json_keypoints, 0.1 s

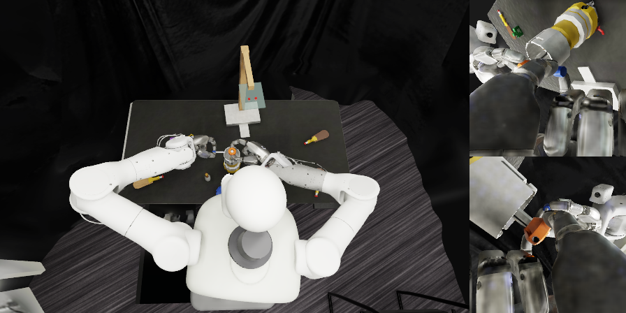R 407 81 222, -11 91 -40, -99 -10 4, 31, tips -42 -81 200, -39 -121 200, -17 -80 100, 3 -81 93, 21 -87 83. L 402 158 225, -13 -55 -83, 95 18 -27, 10, tips -30 94 193, -31 112 195, -13 80 100, 8 81 93, 26 87 83. Camera 1 43 1275, 35 2 -94, 9 -100 1
{"right": {"points": [420.8, -27.9, 270.7, 433.0, 83.8, 221.3, 381.9, 78.5, 223.4], "thumb": [-42.0, -81.0, 200.0], "index": [-39.4, -120.9, 200.5], "middle": [-17.1, -79.9, 99.7], "ring": [3.0, -81.3, 93.4], "little": [21.4, -86.8, 82.8]}, "left": {"points": [417.6, 223.7, 323.8, 415.5, 160.8, 220.6, 387.6, 155.5, 228.6], "thumb": [-29.9, 93.7, 192.6], "index": [-30.7, 111.8, 194.6], "middle": [-12.5, 79.8, 100.3], "ring": [7.6, 81.1, 93.4], "little": [25.6, 87.0, 82.5]}}

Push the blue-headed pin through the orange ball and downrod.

{"right": {"points": [420.7, -27.9, 267.6, 417.4, 82.1, 218.8, 397.5, 80.1, 219.6], "thumb": [-42.1, -80.9, 200.1]}, "left": {"points": [417.6, 223.7, 323.8, 411.0, 160.1, 221.8, 392.1, 156.5, 227.2], "thumb": [-29.9, 93.6, 192.6], "ring": [7.5, 81.2, 93.4]}}
